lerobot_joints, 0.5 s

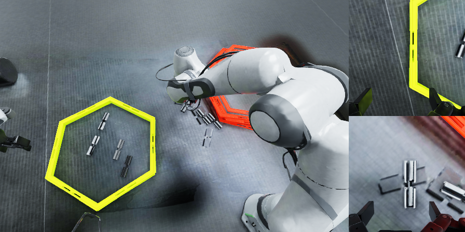R joints 8 29 3 -111 -4 139 63, 607 -187 61, -1 -2 -100, -76 -65 3, 88. L joints 31 11 -10 -115 3 126 37, 545 532 206, 0 0 -100, -30 -95 0, 88. Camera 122 43 925, 43 -16 -89, -35 -94 0
{"right_j1.pos": 8.3, "right_j2.pos": 29.2, "right_j3.pos": 3.4, "right_j4.pos": -111.3, "right_j5.pos": -4.1, "right_j6.pos": 139.2, "right_j7.pos": 63.4, "right_grip.pos": 100, "left_j1.pos": 31.5, "left_j2.pos": 11.2, "left_j3.pos": -9.9, "left_j4.pos": -115.0, "left_j5.pos": 2.9, "left_j6.pos": 125.8, "left_j7.pos": 37.0, "left_grip.pos": 100}

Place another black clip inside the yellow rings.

{"right_j1.pos": 4.9, "right_j2.pos": 31.7, "right_j3.pos": 3.5, "right_j4.pos": -112.8, "right_j5.pos": -2.5, "right_j6.pos": 144.3, "right_j7.pos": 59.0, "right_grip.pos": 100, "left_j1.pos": 31.5, "left_j2.pos": 11.2, "left_j3.pos": -9.9, "left_j4.pos": -115.0, "left_j5.pos": 2.9, "left_j6.pos": 125.8, "left_j7.pos": 37.0, "left_grip.pos": 100}
